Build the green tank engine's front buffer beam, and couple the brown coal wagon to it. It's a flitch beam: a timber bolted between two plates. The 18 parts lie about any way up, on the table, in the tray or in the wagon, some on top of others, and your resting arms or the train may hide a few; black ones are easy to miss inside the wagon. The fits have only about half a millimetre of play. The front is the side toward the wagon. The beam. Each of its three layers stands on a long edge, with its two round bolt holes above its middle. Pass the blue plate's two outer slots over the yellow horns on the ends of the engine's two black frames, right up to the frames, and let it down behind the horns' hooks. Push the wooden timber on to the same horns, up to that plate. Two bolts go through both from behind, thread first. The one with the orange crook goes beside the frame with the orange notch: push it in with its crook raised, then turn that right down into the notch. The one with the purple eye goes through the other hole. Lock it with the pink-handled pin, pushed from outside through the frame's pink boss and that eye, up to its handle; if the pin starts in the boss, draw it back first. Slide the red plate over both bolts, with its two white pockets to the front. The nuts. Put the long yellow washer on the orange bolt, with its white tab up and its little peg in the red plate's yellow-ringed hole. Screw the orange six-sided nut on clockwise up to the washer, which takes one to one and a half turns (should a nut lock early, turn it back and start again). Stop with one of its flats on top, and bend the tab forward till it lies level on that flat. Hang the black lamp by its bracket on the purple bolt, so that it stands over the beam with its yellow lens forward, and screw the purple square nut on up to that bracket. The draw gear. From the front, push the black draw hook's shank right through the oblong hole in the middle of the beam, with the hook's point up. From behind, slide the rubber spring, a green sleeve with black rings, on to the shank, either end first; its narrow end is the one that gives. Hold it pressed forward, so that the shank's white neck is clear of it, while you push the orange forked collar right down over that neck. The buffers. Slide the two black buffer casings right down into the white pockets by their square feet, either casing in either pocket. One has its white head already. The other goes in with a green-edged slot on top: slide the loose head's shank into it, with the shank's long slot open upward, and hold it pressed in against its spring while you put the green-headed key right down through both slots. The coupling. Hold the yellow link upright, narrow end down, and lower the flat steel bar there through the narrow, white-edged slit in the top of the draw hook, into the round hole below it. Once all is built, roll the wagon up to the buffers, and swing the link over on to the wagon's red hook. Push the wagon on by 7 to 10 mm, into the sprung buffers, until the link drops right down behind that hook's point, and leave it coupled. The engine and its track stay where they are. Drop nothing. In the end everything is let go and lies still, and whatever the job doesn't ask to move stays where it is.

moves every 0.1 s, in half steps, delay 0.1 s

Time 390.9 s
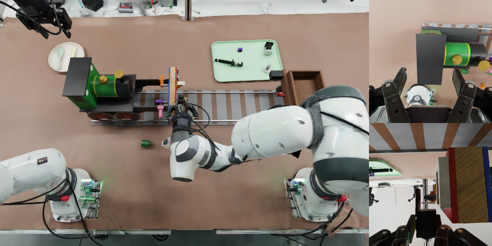C569 R495714362498524597400500498031e582613290 L393651388499600499600501503070e385591270

R506502500
R504502498
R502500496
hold
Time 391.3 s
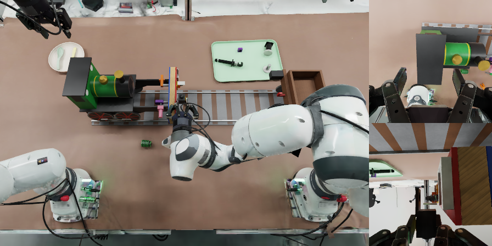C569 R495714363499525597400500499031e582613291 L393651388499600499600501503070e385591270

hold
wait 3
R496494502
R492492506498500498490
R488490510496502498490
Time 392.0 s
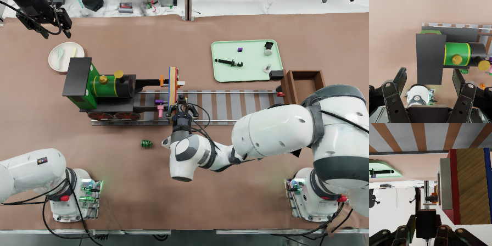C569 R495714363499526597400500499031e582613290 L393651388499600499600501503070e385591270

R488492512
R490494510
R496498508
R500502504
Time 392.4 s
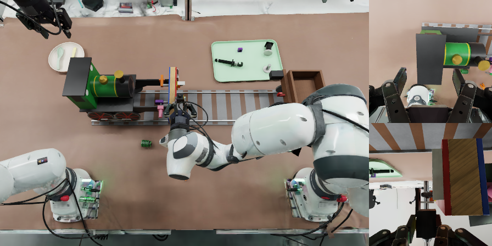C569 R494713363500527596400501499031e582613291 L393651388499600499600501503070e385591270

R500504504
R500504504
R500504504
R500504504
R500504504
R500504502
R500504502
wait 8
R494502500
R488502500
R480502500
R476500502
R480502500
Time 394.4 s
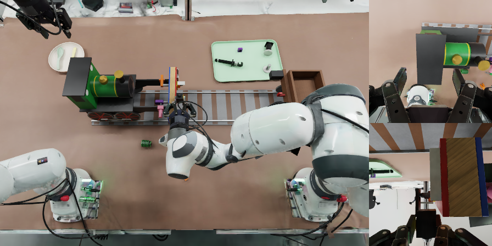C569 R493713364500528596400501499031e582614291 L393651388499600499600501503070e385591270

R486502500
R490502498
R492500498
R494498498
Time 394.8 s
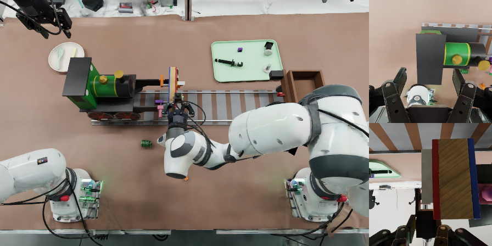C569 R491713364500528596400501499031e581614291 L393651388499600499600501503070e385591270

R494498498
R494498498
R494498498
R494498498
R494498498
R494498498
R494498498
R496496498
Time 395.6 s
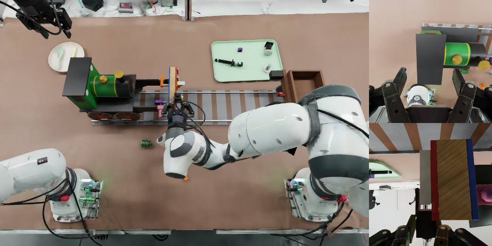C569 R491714364500528596400501500031e580615291 L393651388499600499600501503070e385591270

R496496498
R496496498
R496496498
R496496498
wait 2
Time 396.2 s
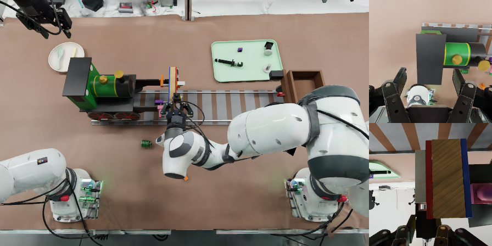C569 R490713364500528596400501500031e580615291 L393651388499600499600501503070e385591270

R504498500
R506498500
R504498500
R504498500
R504498500
R504498500
R498498500
R492498500
R488498500
R484500502
R480500502
R480500502
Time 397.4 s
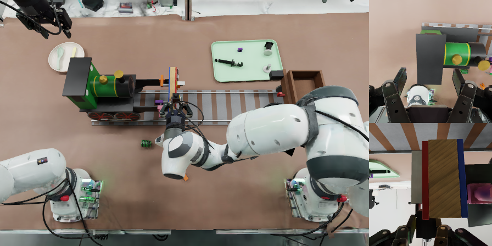C569 R489713364500527596400501499031e579616291 L393651388499600499600501503070e385591270

R478500500
R478498500
R480498500
R480498502
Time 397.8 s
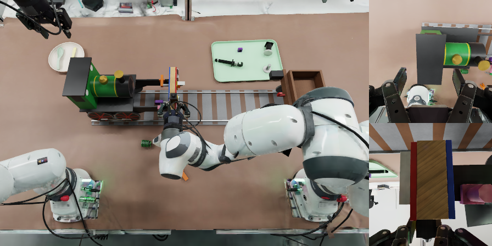C569 R487713364499527596400501499031e578617291 L393651388499600499600501503070e385591270

R478498502
R478498502
R478498502
R478498502
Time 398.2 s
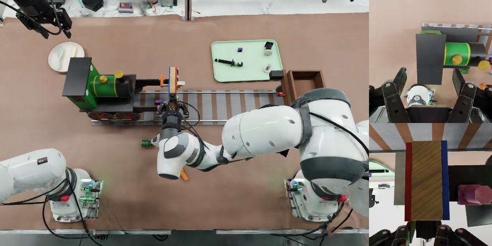C569 R486713364501527596400502500031e577618291 L393651388499600499600501503070e385591270

R478498502
R478498502
R478498500
R478498500
R478498502
R478498502
R490498500500498502490
R500498500500500500490
R500498500500500500530
R500498500500500500530
